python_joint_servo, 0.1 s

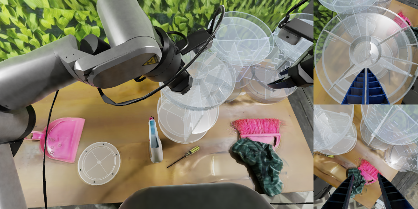R joints 5 -133 -25 -91 47 -78 66, 396 -337 343, 29 12 -95, 61 -79 9, 50. L joints -115 45 -68 -85 -75 -72 -101, 425 -87 318, 27 -45 -85, -87 -50 -1, 2. Camera 128 5 754, 46 -3 -89, -6 -100 0
right.servo_j([0.085, -2.318, -0.442, -1.588, 0.815, -1.354, 1.157])
right.gripper.move(0.050)
left.servo_j([-2.015, 0.793, -1.191, -1.484, -1.317, -1.257, -1.763])
left.gripper.move(0.002)

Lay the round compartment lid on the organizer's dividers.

left.servo_j([-2.016, 0.792, -1.192, -1.483, -1.316, -1.257, -1.762])
left.gripper.move(0.025)
